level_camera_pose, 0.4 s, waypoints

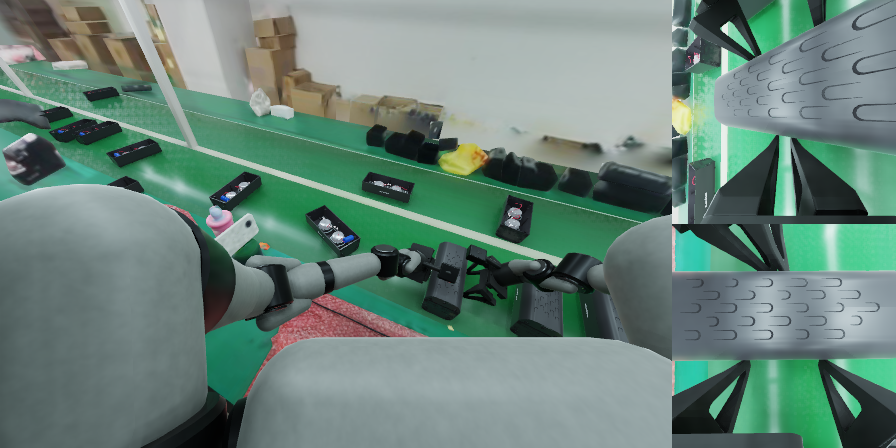R 395 594 346, -46 85 25, 47 0 88, 84. L 290 589 393, 65 72 23, -38 58 -72, 13. Base. Camera 648, 1 71 70, 100 -1 0
R599649336454585525547500588084 L573647348565572523462558428013 B500500500

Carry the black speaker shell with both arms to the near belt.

R599648336453585525547499589084 L571648349565572524463558428013
